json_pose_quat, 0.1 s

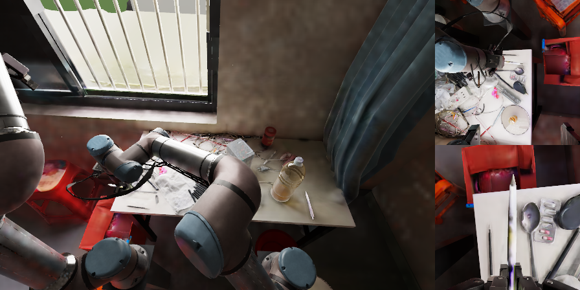R 286 360 138, 0 0 -100, 99 -13 0, 9. L 383 580 568, 5 -34 -94, 1 94 -34, 88. Camera -103 -30 938, 64 0 -77, 4 -100 3
{"right": {"position": [0.286, 0.360, 0.138], "rotation": [0.002, 0.752, 0.659, 0.000], "gripper": 0.009}, "left": {"position": [0.383, 0.580, 0.568], "rotation": [0.026, 0.000, 0.985, -0.173], "gripper": 0.088}}

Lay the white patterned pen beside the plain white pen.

{"right": {"position": [0.362, 0.298, 0.169], "rotation": [0.002, 0.788, 0.615, 0.000], "gripper": 0.000}}
